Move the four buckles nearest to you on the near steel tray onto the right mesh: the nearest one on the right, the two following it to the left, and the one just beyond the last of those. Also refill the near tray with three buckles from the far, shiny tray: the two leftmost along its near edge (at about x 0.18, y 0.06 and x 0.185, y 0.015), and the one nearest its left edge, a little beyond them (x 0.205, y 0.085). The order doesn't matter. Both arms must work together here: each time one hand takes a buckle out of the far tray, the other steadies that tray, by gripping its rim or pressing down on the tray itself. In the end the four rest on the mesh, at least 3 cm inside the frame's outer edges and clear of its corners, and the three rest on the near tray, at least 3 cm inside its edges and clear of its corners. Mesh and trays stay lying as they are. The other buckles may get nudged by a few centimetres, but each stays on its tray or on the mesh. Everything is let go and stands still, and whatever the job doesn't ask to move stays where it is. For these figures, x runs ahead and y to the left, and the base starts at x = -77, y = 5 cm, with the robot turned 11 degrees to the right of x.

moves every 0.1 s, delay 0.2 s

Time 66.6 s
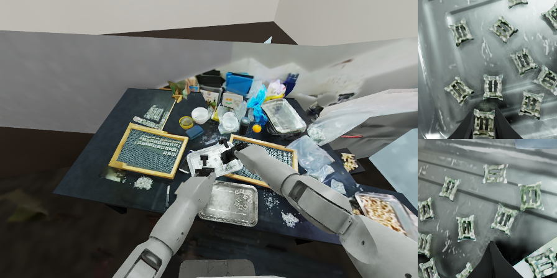C554 R519731379455586526578523558000e578630277 L495728353496589545600501507019e455651231 E500553

R501503498 L520492442500513503490
R501503497 L523504436500513503490
R501503498 L515518452500510502490
R502503498 L509525468500508501490
R502503497 L503523489500505501490e488498505
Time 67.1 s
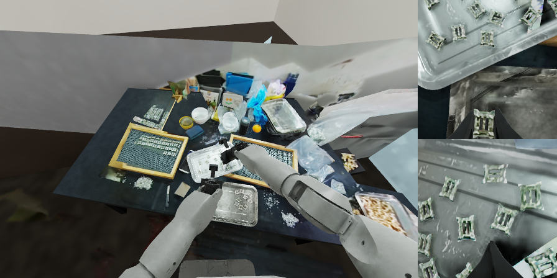C554 R519731379455586526578523558000e578630277 L505721332501588547599505487019e447653217 E500553

R502503498 L498518501e491498511
R501503497 L498511507
R501503498 L501507506
R501502498 L503504503
R501503497 L504502502
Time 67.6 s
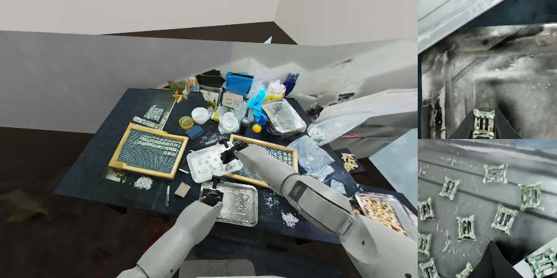C554 R519731379455586526578523558000e578630277 L505732326502589546598507481019e443652216 E500553

R502503498 L506500501
R501503497 L506499502e497499506
R501503498 L506497503e496499506
R501503497 L503496504
R501503497 L499496505
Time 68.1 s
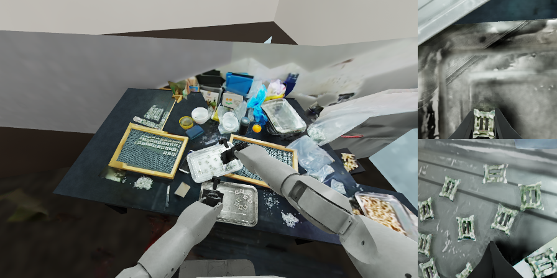C554 R519731379455586526578523558000e578630277 L507735325503589546598506481019e443652217 E500553

R501503498 L499496504
R501503497 L500496503
R502503497 L501496503
R502503498 L501497503
R501503497 L501498502
R501503497 L501498501
R501503498
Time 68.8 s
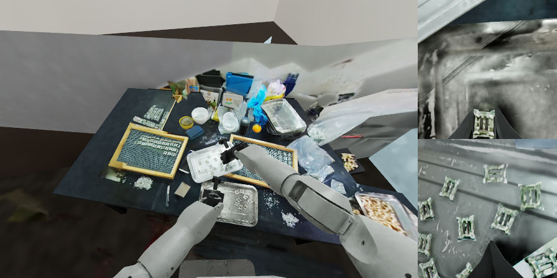C554 R519731379455586526578523558000e578630277 L507735325503589546598506481019e442652218 E500553

R501503497
R501503497
R502503497
R501503497 L500500500500500500523
R501503497 L500500500500500500523
R501503498 L500499500500500500517
R501502498 L500498500
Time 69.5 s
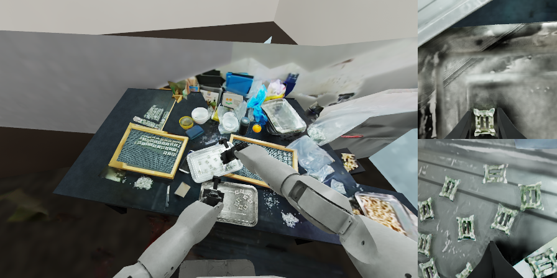C554 R519731379455586526578523558000e578630277 L507735326503589546598506481031e442652219 E500553

R501503498 L500491500
R502503497 L500484499500501500500
R501503497 L496470503500507499500e474493507
R501503497 L492461506500513498500e459488515
R501503497 L471467529501520499500
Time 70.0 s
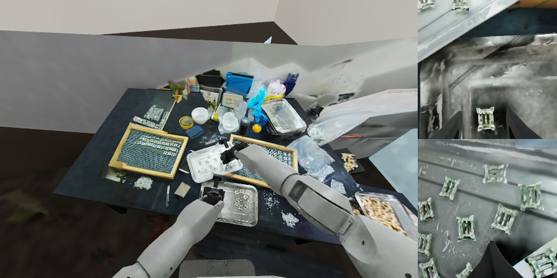C554 R519731379455586526578523558000e578630277 L507729327505588547598506480040e440651220 E500553

R501503497 L455477550502524499500
R501503497 L446488559502525500500e437457566
R501503497 L442493562502526500500e443452567
R501503497 L449499556502523499500e459457560
R501503497 L453503554501520499500e472463553
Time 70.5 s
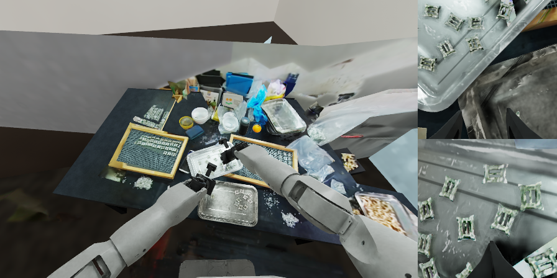C554 R519731379455586526578523558000e578630277 L499718338523587544587501451040e420642234 E500553

R501503497 L463508544501513500500e487475541
R501503497 L474509536501506501500e499486529
R501503497 L487508522
R501503497 L504509505
R501503497 L511512497
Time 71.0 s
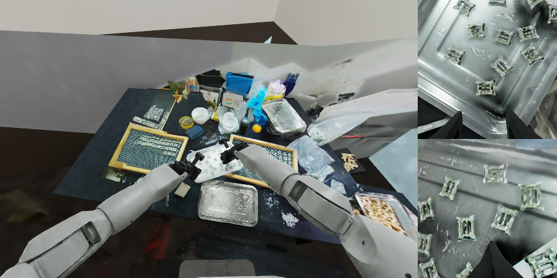C554 R519731379455586526578523558000e578630277 L484722355531586540576502435040e411631250 E500553

R501503497 L509510499
R501503498 L502509502
R501503497 L501508502
R502503498 L501506503
R502503498 L503506502
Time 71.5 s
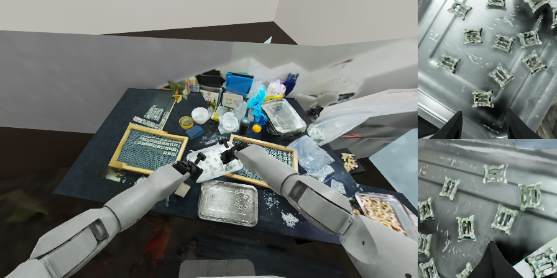C554 R519731379455586526578523558000e578630277 L487726356532586539576501435040e415633252 E500553

R502503498 L504503501
R502503498 L502501500
R502503498
R502503498
R501503498
